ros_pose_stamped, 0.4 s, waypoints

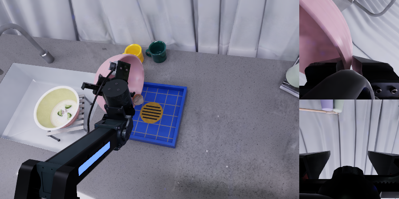R 248 -253 285, 100 -1 -5, 1 100 -1, 84. L 524 327 278, 77 61 -21, -23 57 79, 9. Camera 157 4 850, 44 24 -87, 11 -97 -21
right_pose: {position: {x: 0.2480, y: -0.2527, z: 0.2850}, orientation: {x: -0.001, y: 0.725, z: -0.008, w: 0.689}}
right_gripper: {position: 0.0844}
left_pose: {position: {x: 0.5243, y: 0.3271, z: 0.2780}, orientation: {x: 0.104, y: 0.772, z: 0.452, w: 0.435}}
left_gripper: {position: 0.0086}

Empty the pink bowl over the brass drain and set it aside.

left_pose: {position: {x: 0.5283, y: 0.2733, z: 0.2956}, orientation: {x: 0.234, y: 0.690, z: 0.565, w: 0.388}}
left_gripper: {position: 0.0000}
